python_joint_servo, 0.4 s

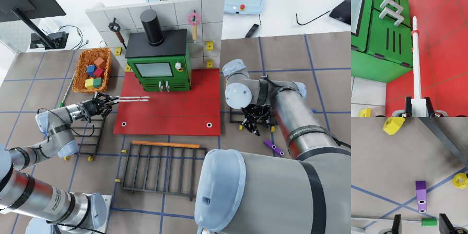R joints 84 -70 106 -97 -119 -40, 431 -415 95, -49 -44 -75, 67 -74 0, 46. L joints -65 -106 -138 1 36 124, 553 252 141, 59 -60 -53, -64 4 -77, 17. Camera 160 -198 895, 37 18 -91, 7 -98 -16
right.servo_j([1.466, -1.222, 1.847, -1.695, -2.084, -0.694])
right.gripper.move(0.046)
left.servo_j([-1.130, -1.850, -2.415, 0.011, 0.630, 2.163])
left.gripper.move(0.017)

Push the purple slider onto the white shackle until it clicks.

right.servo_j([1.469, -1.217, 1.893, -1.737, -2.171, -0.758])
left.servo_j([-1.203, -2.100, -2.261, 0.307, 0.485, 2.020])
left.gripper.move(0.000)
